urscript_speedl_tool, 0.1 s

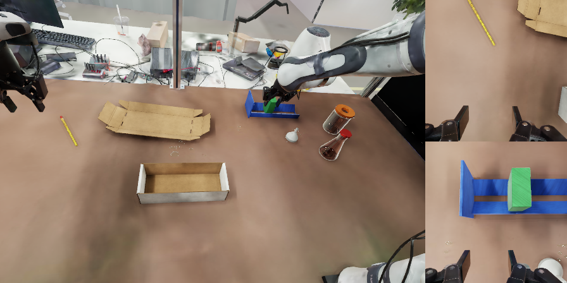R 337 567 722, -2 98 21, 100 1 8, 52. L -429 418 414, 0 100 0, 99 0 16, 59. Camera 717, 10 76 64, 99 -13 0

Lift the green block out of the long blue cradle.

speedl(in_tool([0.112, 0.082, 0.022, 0.01, 0.09, -0.01]), a=5) # right
rq_move(89) # right
speedl(in_tool([0.000, 0.000, 0.000, 0.00, 0.00, 0.00]), a=5) # left
rq_move(81) # left
